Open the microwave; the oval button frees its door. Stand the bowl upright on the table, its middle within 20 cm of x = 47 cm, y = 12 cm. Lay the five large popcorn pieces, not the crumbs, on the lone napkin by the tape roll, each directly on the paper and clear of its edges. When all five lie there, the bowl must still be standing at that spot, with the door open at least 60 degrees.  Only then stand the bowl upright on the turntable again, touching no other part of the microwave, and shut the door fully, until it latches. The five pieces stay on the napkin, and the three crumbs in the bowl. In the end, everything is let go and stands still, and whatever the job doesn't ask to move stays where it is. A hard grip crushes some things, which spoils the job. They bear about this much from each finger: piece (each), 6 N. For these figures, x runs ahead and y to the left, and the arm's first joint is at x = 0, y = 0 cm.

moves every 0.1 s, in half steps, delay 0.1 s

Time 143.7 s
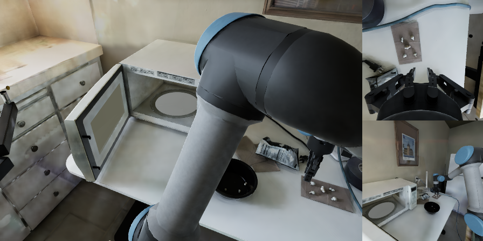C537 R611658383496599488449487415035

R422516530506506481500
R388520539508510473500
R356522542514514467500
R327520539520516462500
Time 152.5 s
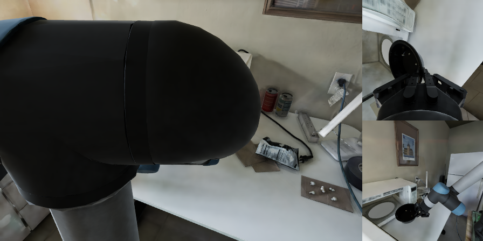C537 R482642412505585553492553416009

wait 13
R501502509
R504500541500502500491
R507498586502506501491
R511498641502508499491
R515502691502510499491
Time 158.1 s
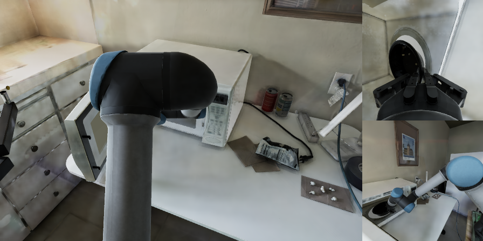C537 R488658486514582555479557420009

R501508498
R501506498
R501504498
R501504498
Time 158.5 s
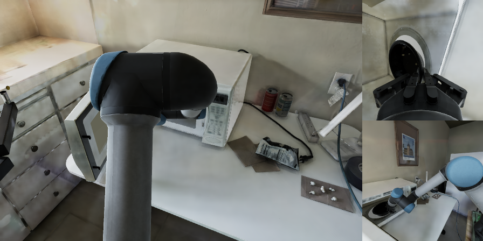C537 R488659486514582555479557420009

hold
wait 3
R500502500500500500525
R500502500500500500525
R500502500500500500525
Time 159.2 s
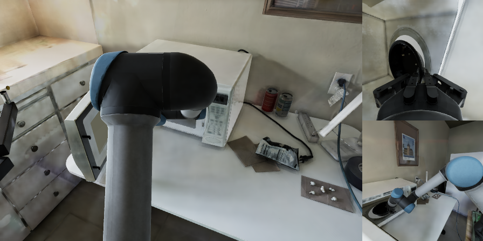C537 R488659485514582555479557420009

R500502500500500500525
R500500500500500500519
hold
hold
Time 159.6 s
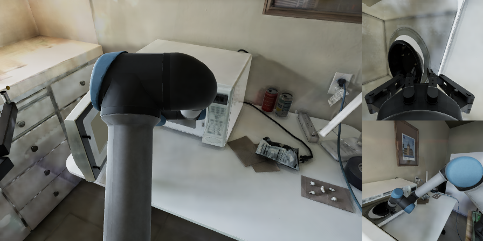C537 R488660485514582555479557420034

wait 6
R495470482
R490442464
R487438454
R484444451
R482456450
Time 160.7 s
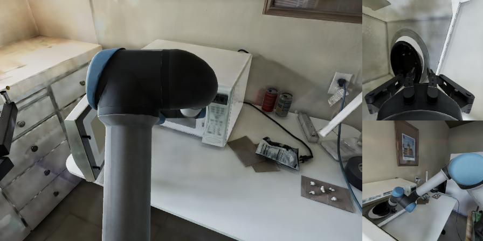C537 R487655482514582555479557420034

R481468452
R481474454
R471444439
R463414422
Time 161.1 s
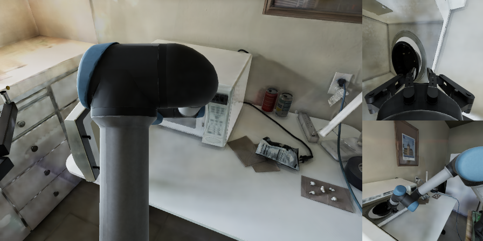C537 R485651476514583555479556420034

R454386404
R449368392
R462394413500500500466
R448394430490490499466
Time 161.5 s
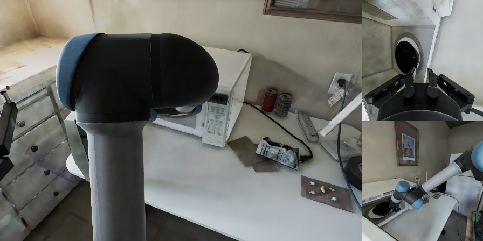C537 R480640466514582555479557420034

R437396447478482497466
R422388455470474495490
R410380460464470495477
R403372462460466494492
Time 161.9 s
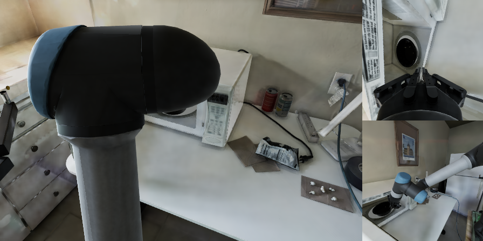C537 R473628459512586549484551415005

R399368461457466495500
R399366461457464495500
R397366460457464495500
R397364460457464495499
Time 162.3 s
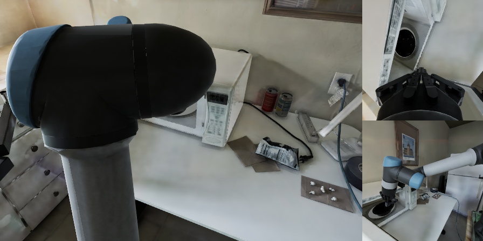C537 R461613455508593535498535406002

R397366460457464495499
R421400470468472496499
R446434477478480497499
R469464486488488498499
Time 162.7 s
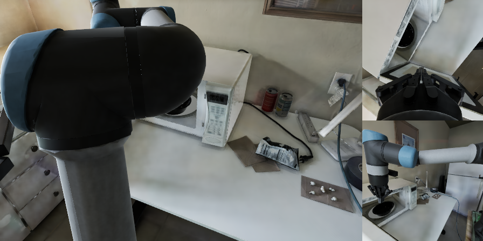C537 R450598451507598520512519402002

R483484493494494500499
R490494497
R494498498
hold
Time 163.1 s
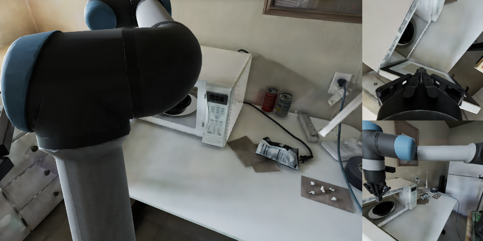C537 R447595449506598516515515402002

hold
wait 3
R481504507
R430508516
R365518526
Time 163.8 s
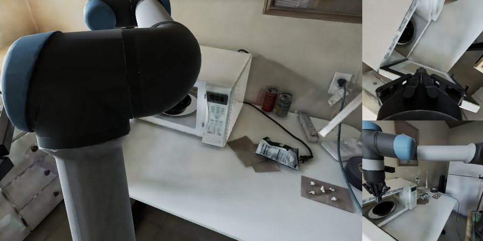C537 R446595450506599516515515402002

R303526528
R276534521
R298532511
R355524504
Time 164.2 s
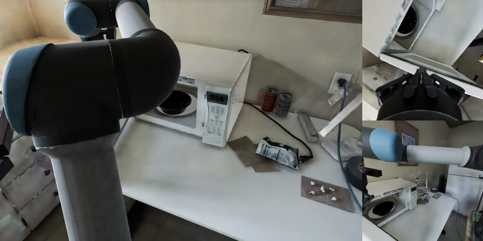C537 R426597453506599516516515402002

R410516500
R454508501
R479504500
R494502500
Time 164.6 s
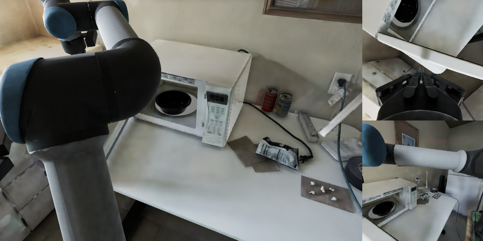C537 R412600453506599516516515402002

hold
R508498500
R508498500
R508498500
R508498500
R506496500
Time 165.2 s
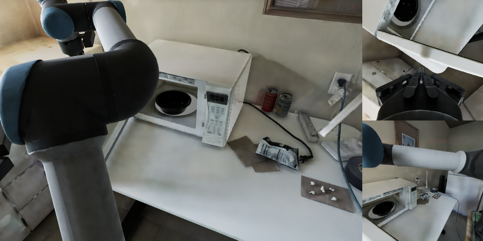C537 R411601453506599516515515402002

R504494499
R502494501
R500494500
hold
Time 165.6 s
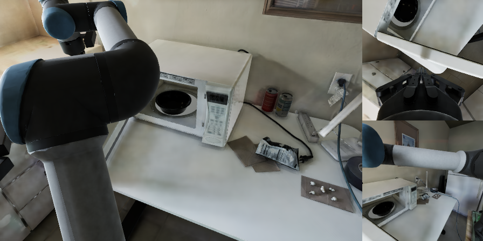C537 R412600453506599516515515402002

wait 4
R500512500
R502524499
R504536499
R507544498
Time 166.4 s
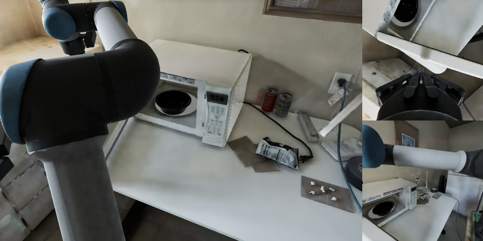C537 R412601453506599516515515402002

R509548499
R511550499
R511550497
R511544499
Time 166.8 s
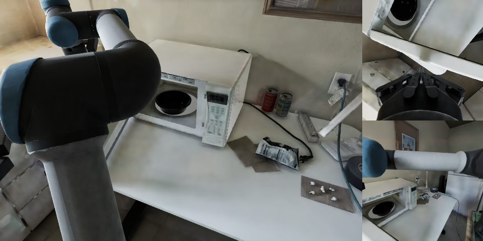C537 R412605453506599516515515402002

R519534500
R529522501
R539514502
R546508501
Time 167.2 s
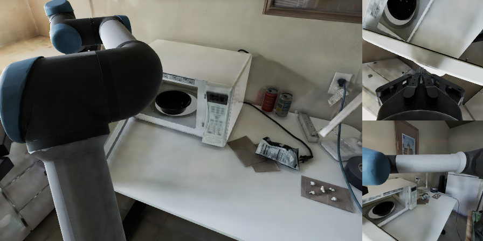C537 R414610453506599516515515402002

R549504503
R551504503
R551504503
R546504501
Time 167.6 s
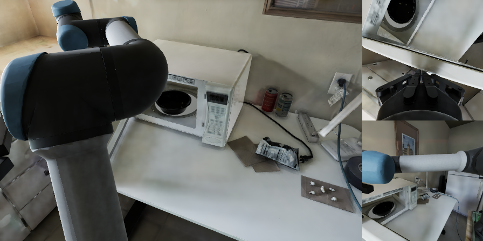C537 R419611453506599516515515402002

R546504501
R546502501
R547502502
R549502503
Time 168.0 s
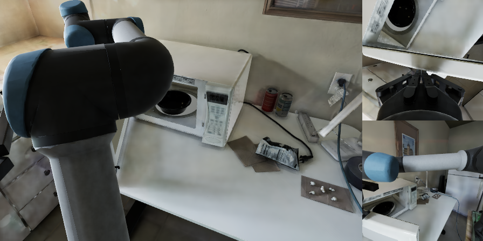C537 R424611454506599516515515402002

R549504503
R551504503
R551504503
R545504503
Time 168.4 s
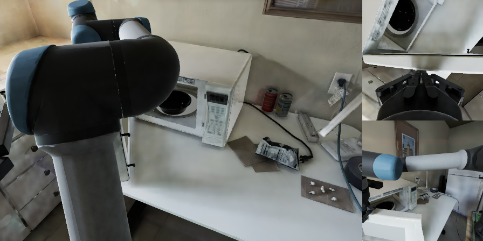C537 R431611454506599516515515402002

R545504503
R546502501
R547502502
R549502503
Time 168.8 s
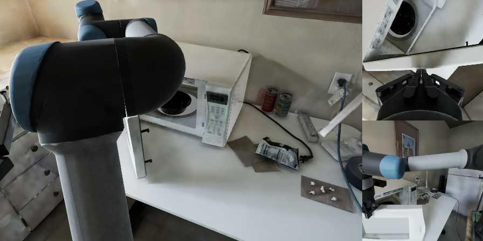C537 R436611455506599516515515402002

R549504503
R551504503
R552504501
R544504501
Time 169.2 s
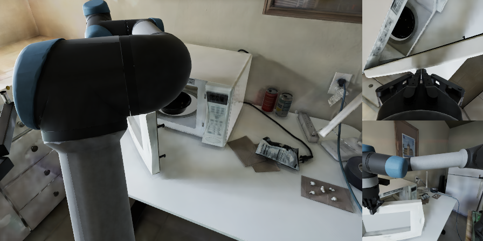C537 R442611455506599516515515402002

R544504501
R544504501
R547504502
R549504503
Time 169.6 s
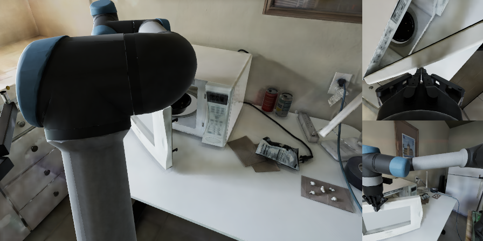C537 R447611456506599516515515402002

R549502503
R551502503
R551502503
R544504501
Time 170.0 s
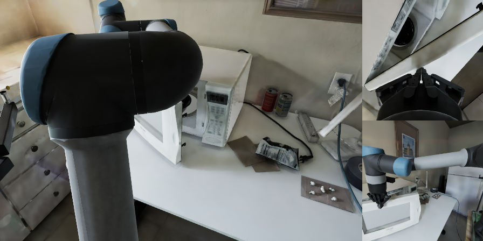C537 R453611456506599516515515402002

R544504501
R544504501
R547504502
R549504503
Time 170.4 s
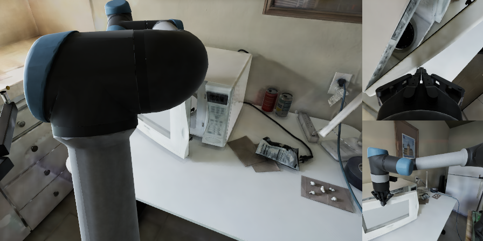C537 R458611456506598516515515402002

R549504503
R552504501
R552504501
R544504501
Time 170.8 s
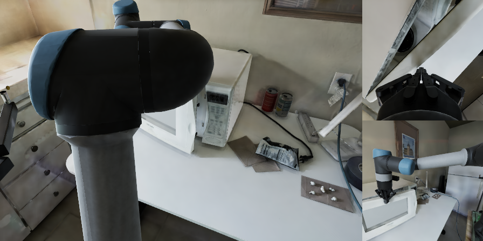C537 R463611457506598516515515402002

R544504501
R544504501
R544504501
R543504503
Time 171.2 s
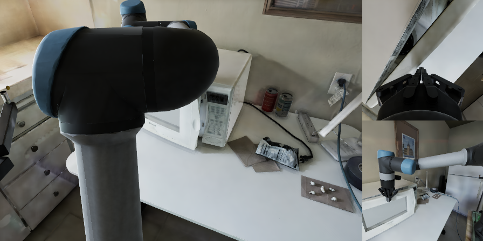C537 R468611457506598516515515402002

R541504502
R537502501
R535502500
R531502501
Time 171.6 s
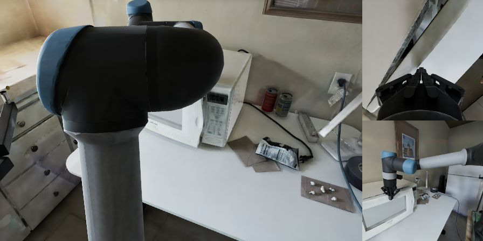C537 R474611458506598516515515402002

R529504501
R527504500
R523504499
R521504500
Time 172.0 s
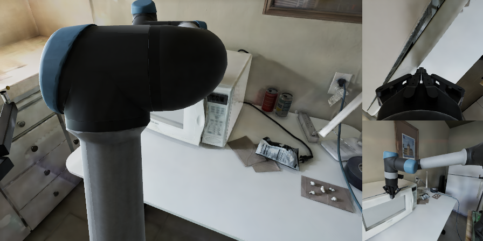C537 R477610458506599516515515402002

R520504502
R519504506
R520504508
R520504510
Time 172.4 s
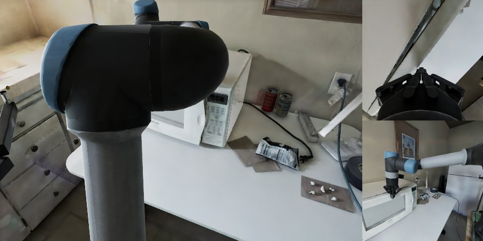C537 R478610458505599516516515402002

R520506510
R519506512
R519506512
R519506512
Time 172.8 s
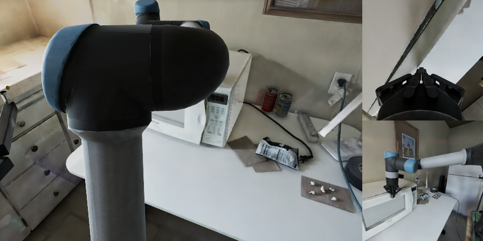C537 R479610458505599516516515402002

R519506512
R519506512
R519506514
R519506514
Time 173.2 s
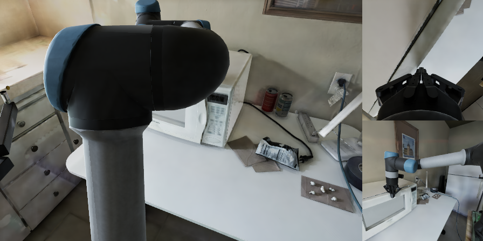C537 R479610459505599516516515402002

R519506514
R519506512
R517508512
R515508511
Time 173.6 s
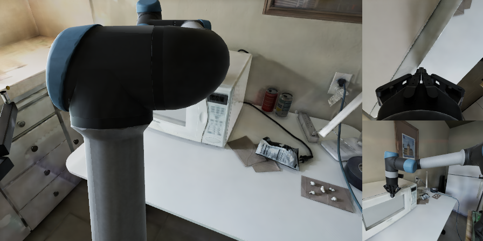C537 R480610460505599516516515402002

R514508509
R512508508
R512508508
R512508508
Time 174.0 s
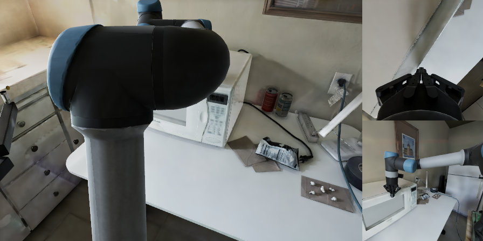C537 R480610460505599516516515402002

R512508508
R512508508
R512508508
R512508508
R505480485
R498452460
R490424436501502498540
R483406418499502498540
R476396407499502498540
R474392402499500498540
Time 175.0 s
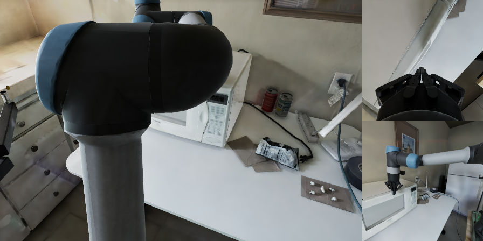C537 R480602454506598516515515402006

R478418422498500499540
R483444445498500499540
R492470466498500499540
R495488482498500499540
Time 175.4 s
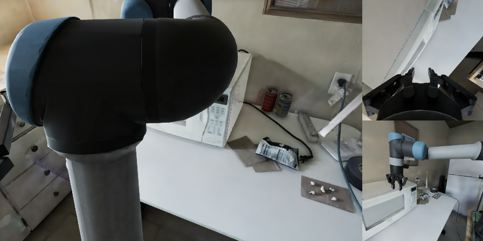C537 R477591445506598516515515402045

R497498491500500500537
R498502493500500500525
R497504495500500500510
R499504498
